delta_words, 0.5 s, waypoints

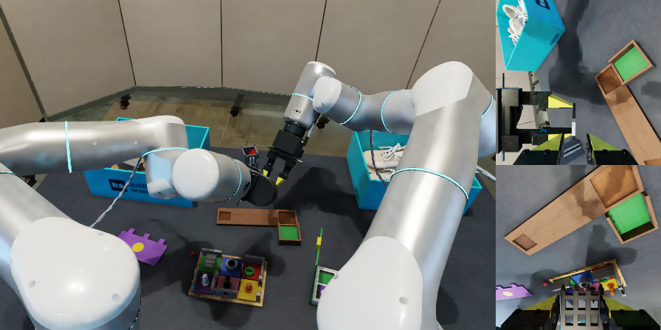R 99 729 751, -38 74 -55, 82 0 -57, 37. L 58 681 694, 42 67 61, -38 74 -55, 21. Camera 911, 2 66 75, 100 -4 0

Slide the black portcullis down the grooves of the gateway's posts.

R left 1 tipaway 0 close 11 L right 18 down 29 away 26 tipaway 0 close 1
